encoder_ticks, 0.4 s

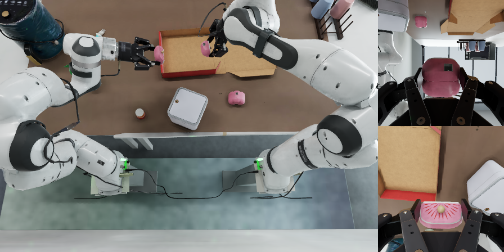R joints 35 -13 -5 -124 22 120 102, 426 -77 259, -2 40 -92, -99 -15 -4, 64. L joints -33 -25 20 -150 -75 118 -59, 395 139 253, 5 -94 -34, 100 6 -1, 64. Camera -156 16 1131, 27 0 -96, -1 -100 0
2442,1896,1991,639,2300,3418,3204,64,1678,1764,2276,342,1194,3387,1375,64

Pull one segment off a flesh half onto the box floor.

2456,2084,2041,831,2092,3335,3272,24,1678,1763,2276,339,1194,3387,1375,24
